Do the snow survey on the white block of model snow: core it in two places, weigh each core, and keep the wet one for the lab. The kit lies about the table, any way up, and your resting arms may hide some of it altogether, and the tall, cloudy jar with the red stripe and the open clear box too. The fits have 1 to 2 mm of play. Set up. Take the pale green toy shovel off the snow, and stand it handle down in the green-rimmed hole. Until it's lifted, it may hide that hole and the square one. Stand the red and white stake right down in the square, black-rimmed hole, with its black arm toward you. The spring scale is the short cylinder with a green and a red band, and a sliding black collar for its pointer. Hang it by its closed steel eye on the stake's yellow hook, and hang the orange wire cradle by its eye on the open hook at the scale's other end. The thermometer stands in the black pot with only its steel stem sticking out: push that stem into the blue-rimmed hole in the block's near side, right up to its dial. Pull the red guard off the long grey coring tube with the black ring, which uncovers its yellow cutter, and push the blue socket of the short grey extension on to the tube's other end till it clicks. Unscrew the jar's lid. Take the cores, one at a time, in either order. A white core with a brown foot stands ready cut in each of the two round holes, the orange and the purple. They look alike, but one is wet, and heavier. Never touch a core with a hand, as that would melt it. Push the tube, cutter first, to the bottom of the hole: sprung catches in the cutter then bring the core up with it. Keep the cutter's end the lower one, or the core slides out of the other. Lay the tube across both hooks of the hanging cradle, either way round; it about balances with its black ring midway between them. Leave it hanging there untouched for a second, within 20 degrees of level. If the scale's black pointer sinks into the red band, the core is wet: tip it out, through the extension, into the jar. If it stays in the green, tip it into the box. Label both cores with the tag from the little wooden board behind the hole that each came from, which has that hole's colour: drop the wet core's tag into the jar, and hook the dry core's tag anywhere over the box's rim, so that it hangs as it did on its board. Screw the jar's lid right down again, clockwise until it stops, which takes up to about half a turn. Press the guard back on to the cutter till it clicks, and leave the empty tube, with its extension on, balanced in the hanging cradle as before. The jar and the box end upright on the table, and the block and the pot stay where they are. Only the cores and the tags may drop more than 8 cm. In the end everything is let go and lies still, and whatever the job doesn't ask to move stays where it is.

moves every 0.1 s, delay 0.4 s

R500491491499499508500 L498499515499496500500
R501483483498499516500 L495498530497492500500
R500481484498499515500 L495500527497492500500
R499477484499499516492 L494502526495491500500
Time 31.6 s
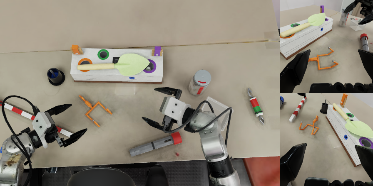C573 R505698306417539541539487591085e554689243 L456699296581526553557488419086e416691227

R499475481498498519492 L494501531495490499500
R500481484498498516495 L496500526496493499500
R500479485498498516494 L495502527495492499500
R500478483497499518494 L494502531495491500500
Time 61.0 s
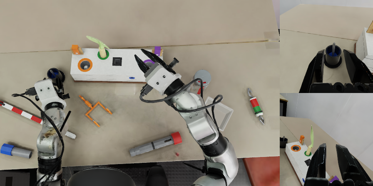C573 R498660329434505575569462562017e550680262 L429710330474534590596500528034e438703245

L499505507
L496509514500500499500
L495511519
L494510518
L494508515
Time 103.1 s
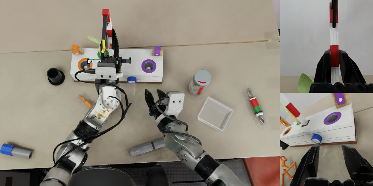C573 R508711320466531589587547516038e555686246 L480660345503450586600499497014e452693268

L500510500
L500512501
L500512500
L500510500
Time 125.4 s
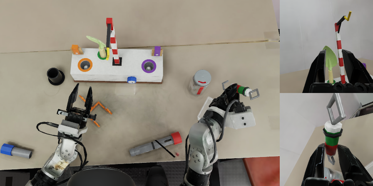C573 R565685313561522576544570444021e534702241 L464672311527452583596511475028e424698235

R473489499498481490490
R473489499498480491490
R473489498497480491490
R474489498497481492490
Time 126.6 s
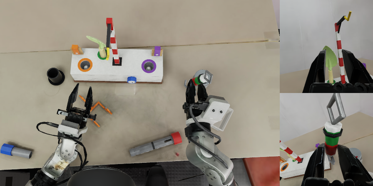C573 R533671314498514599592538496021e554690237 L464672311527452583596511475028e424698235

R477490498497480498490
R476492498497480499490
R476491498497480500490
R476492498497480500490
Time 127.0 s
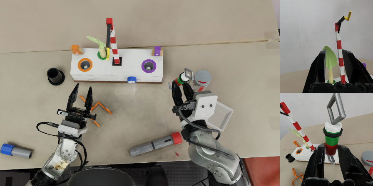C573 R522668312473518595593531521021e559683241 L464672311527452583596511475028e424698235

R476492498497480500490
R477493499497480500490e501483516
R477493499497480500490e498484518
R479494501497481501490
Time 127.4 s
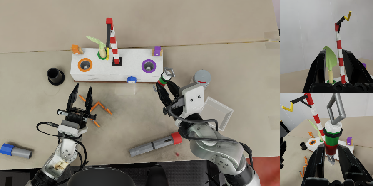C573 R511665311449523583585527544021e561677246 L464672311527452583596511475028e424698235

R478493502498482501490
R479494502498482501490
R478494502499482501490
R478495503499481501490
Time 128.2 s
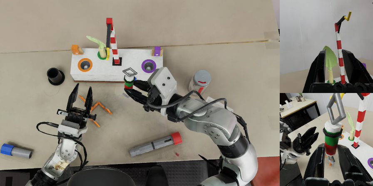C573 R490663308415530545552526581021e556668262 L464672311527452583596511475028e424698235

R486491507501489503490
R491490507501493503490
R496491509501497503490
R499490511501499504490
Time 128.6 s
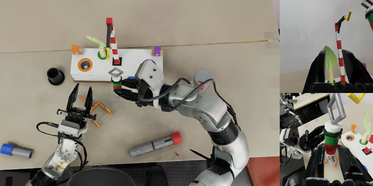C573 R483664308409532525534527590021e551665268 L464672311527452583596511475028e424698235

R499488513502500505490
R499488513502500505490
R499488513502500505490
R499487512501500504490
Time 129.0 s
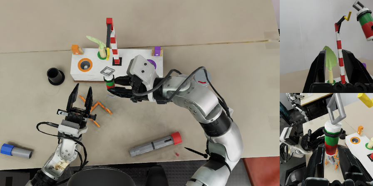C573 R480665309408534518528527592021e548664271 L464672311527452583596511475028e424698235

R500487509501500504490
R500487506501501504490
R500487504502501505490
R500486503502501505490
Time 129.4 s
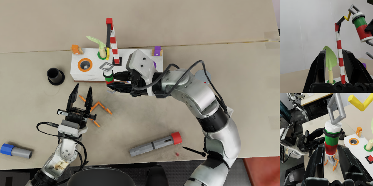C573 R480665312407533517526527593021e547663273 L464672311527452583596511475028e424698235

R500486503502501505490
R500487503502501505490
R500487503502501505490
R500486503502501505490
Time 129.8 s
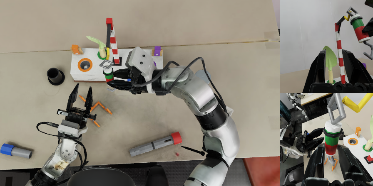C573 R480665313407534517527527592021e546663273 L464672311527452583596511475028e424698235

R500486503502501505490
R500486503502501505490
R500486503502501505490
R500486503501501505490
R501486503501501505490
R500483501502501508490
R499479499502501511490
R499479499502501511490
R499480500502500508490
R500483502502500506490
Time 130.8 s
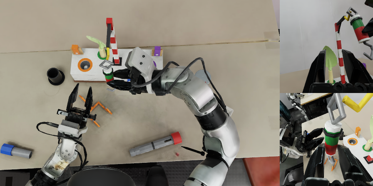C573 R480665313408534517527527592021e546663273 L464672311527452583596511475028e424698235

R500484502502500506490
R500485502501501506490
R500485503501501505490
R500486502501501505490
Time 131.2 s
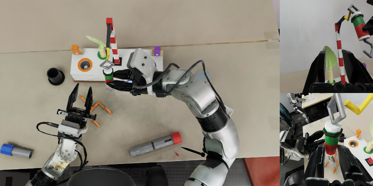C573 R479664312406530518526528592021e547664272 L464672311527452583596511475028e424698235

R500486502501500505490
R500486502501500506490
R500486502501500506490
R500486502502501505490
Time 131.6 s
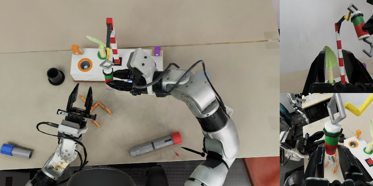C573 R479664312406530518526528592021e547664272 L464672311527452583596511475028e424698235

R501486502501501505490
R501486502501501505490
R501486502501500505490
R501486503501500506490
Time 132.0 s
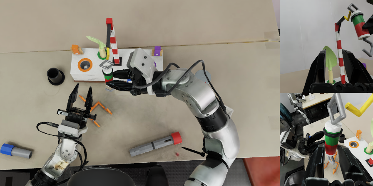C573 R479664312406529517526528593021e547664273 L464672311527452583596511475028e424698235

R501486503501501505490
R501486504502501505490
R501487503502501505490
R501486503502501505490
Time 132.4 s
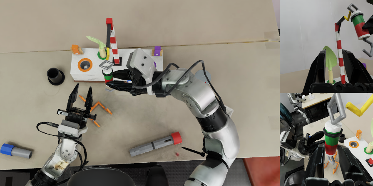C573 R479664312406529517526528593021e547664273 L464672311527452583596511475028e424698235

R501486503502501505490
R501487503501501505490
R501487503501501505490
R501487506502501505490
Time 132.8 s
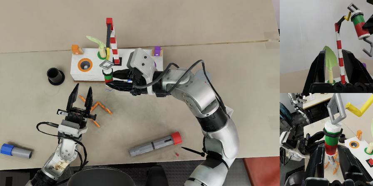C573 R479663312406529517525528593021e547664273 L464672311527452583596511475028e424698235

R501488509502501505490
R501488512502501504490
R502487513501501504490
R502488513501501504490
R502489513501501505490
R501488509502501505490
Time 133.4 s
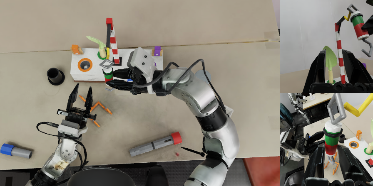C573 R479664313406529517525528593021e546664273 L464672311527452583596511475028e424698235

R500487506502501505490
R500486503502501505490
R500486503502501505490
R500488506504501505490
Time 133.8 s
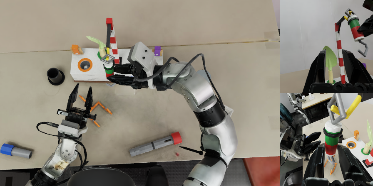C573 R480664317406529517526529592021e545663274 L464672311527452583596511475028e424698235

R500491508507501504490
R500493510509501504490
R501494510509501504490
R501492509508501505490
R501491509508501505490
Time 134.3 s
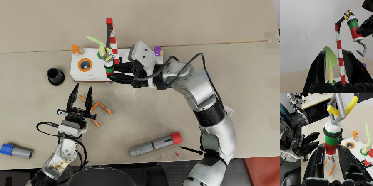C573 R480664317406529518526527593021e545663274 L464672311527452583596511475028e424698235

R501490509508501504490
R501490509508501504490
R501491508507501504490
R501492508507501504490
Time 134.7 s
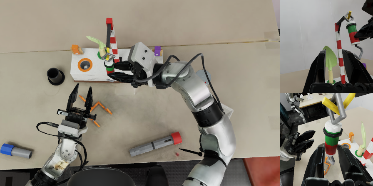C573 R480667319406528520526519595021e545665274 L464672311527452583596511475028e424698235

R501490507506501504490
R501488505504501505490
R501487504502501505490
R501487504501501505490
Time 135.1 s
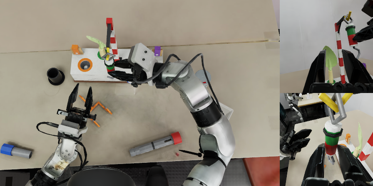C573 R480668321406527522526512596021e545666274 L464672311527452583596511475028e424698235

R501487504502501505490
R501487504502501505490
R501487504502501505490
R501487503501501504490
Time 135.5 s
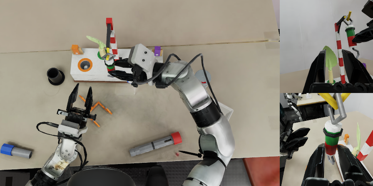C573 R480668322406526522525510596021e545666273 L464672311527452583596511475028e424698235

R501487503501501504490
R501487503501502504490
R501487504502502504490
R501487504502501505490
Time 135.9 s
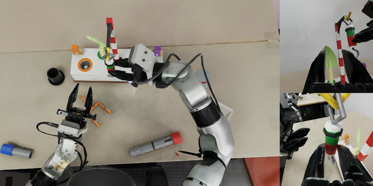C573 R480668322406526522525510596021e545667273 L464672311527452583596511475028e424698235

R502487504501501505490
R502487504501501505490
R501487503501501504490
R501487504502501504490
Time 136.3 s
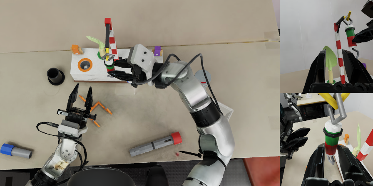C573 R480668322406526522525510596021e544667273 L464672311527452583596511475028e424698235

R501487504502502504516
R501487504502502505516
R501486503501501505514
R502487503501501505500
R502486504501501505500
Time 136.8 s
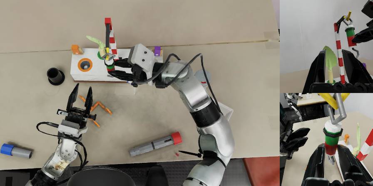C573 R480668322406526522525510596022e544667273 L464672311527452583596511475028e424698235

R501486504502501505500
R502486504502501505500
R501486503502501504500
R501486503501501504500
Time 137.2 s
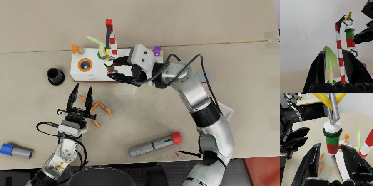C573 R480669322406526522526510596036e544667273 L464672311527452583596511475028e424698235

R501486504501501504500
R501486504502501505500
R501487504502502505500
R501487503502501505500
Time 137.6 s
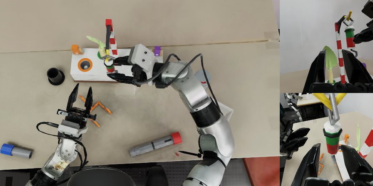C573 R480669322406526522525510596036e544667273 L464672311527452583596511475028e424698235

R501486503502501504500
R501486503501501505500
R502486504501501504500
R502486504502501505500
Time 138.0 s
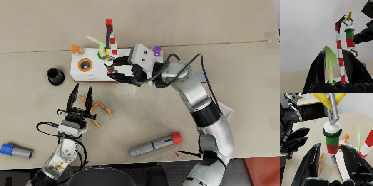C573 R480669322406526522525510596036e544667273 L464672311527452583596511475028e424698235

R502486504502501505500
R501487504502502505500
R501487503501502504500
R501487503501501504500
R501486503501501505500
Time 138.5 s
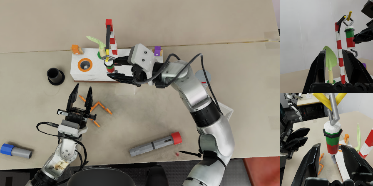C573 R480668322406526522525510596036e544667273 L464672311527452583596511475028e424698235

R502485504502501505500
R501485504502501505500
R501486504502501505500
R513483501502501505500 L493500508492499501500
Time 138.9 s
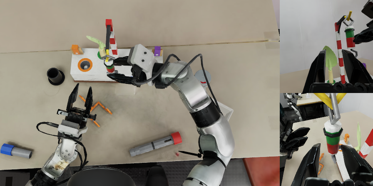C573 R480669322406526522526510596036e545667273 L464672311527452583596511475028e424698235

R525481498502501505500 L485499516484497502500
R532487492504500502500 L480500521478496502500
R529492487506498501500 L479501521477496501500
R521505483510495497500 L481505516478497500500
R514513483513494495500 L482508513479498499500
R508509489512495496500 L486506508485499499500
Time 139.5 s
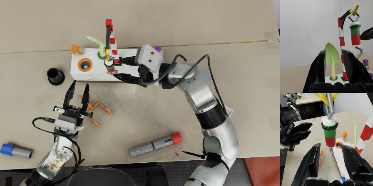C573 R487669321407528523527509596036e548666270 L460672315526465590597510476028e420695236

R507511489512496495500 L487508506485499498500
R509515488513496494500 L486510504483499498500
R508512491511497495500 L489508503486499498500
R507512491512496495500 L489510501486500498500
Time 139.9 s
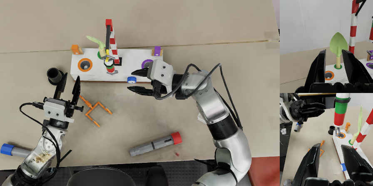C573 R493677314408534519520500598036e554668264 L454675320524489596597504476028e415690239

R509516490513496493500 L489513499485501497500
R509514492511497494500 L490511499487501498500
R505500500509499498500 L491515497485501496500
R502491506506501502500 L491519495483502495500
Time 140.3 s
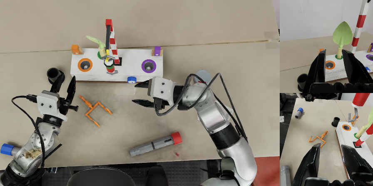C573 R495685308410541516513489599036e557670259 L451679320525505597597497475028e412686239

R503490507504502502500 L492524491480503493500
R503490507503502503500 L494525488479504492500
R503490507503502503500 L498525485480505491500
R503490507503502503500 L499525483481505491500
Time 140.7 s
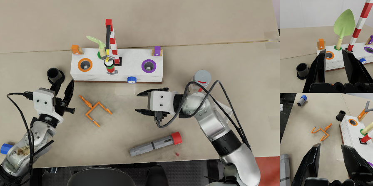C573 R496691304412546515507481598036e559671256 L449684319528520594596490474028e410683239

R503491508502503502500 L502526481482506490500
R503491508502503502500 L504526479483507489500
R503491507502503502500 L506526478483508488500
R502490507503503503500 L507525477484508488500
